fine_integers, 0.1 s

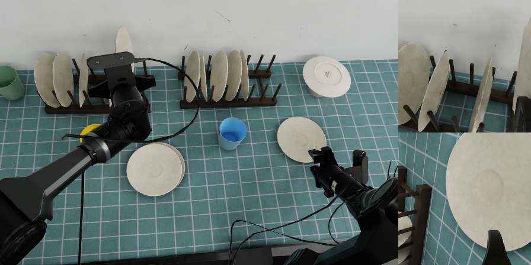R 290 -427 62, 72 6 -69, -67 -22 -71, 47. L 466 91 248, 85 18 -50, 20 -98 -1, 4. Camera -1 -6 910, 42 -11 -90, -7 -99 9
29039,-42706,6191,-19580,15252,-7758,4661,46608,9138,24756,-26144,-2510,-15096,359

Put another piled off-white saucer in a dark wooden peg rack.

27998,-42606,5454,-18713,15894,-7323,4694,46965,10036,25178,-25162,-2477,-15021,0
